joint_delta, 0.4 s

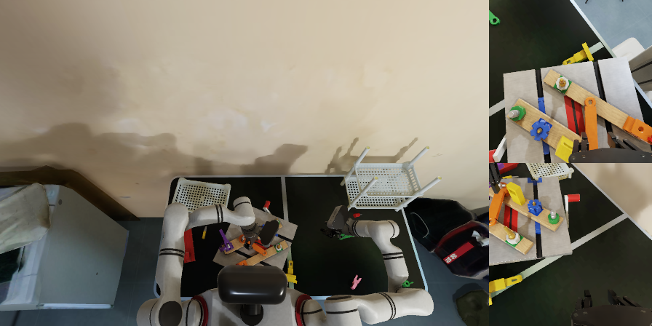R joints 10 70 -87 -91 -98 -80 -232, 344 -333 152, 30 33 -90, 84 -53 9, 31. L joints -89 -92 143 75 83 76 -133, 273 -16 159, -9 -12 -99, -85 53 1, 35. Camera -12 21 1329, 50 0 -87, 0 -100 0

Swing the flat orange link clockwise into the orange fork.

R500500500500500500500501 L499479515492516488493499
